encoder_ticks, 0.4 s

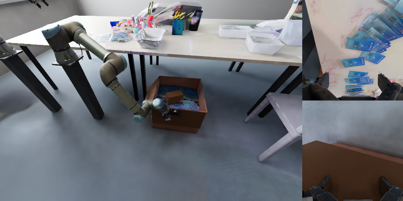R joints -19 25 20 -159 -65 -114, -45 -1187 -469, 28 -48 -83, -11 85 -52, 87. L joints 63 -100 119 -128 -121 56, 416 93 274, 3 -57 -82, 100 6 0, 87. Camera -739 -1131 450, 68 15 -72, 20 -98 -2
1828,2333,2277,240,1309,752,87,2770,912,3401,586,676,2680,87

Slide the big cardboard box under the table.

1824,2340,2268,245,1310,749,88,2770,912,3401,586,676,2680,87
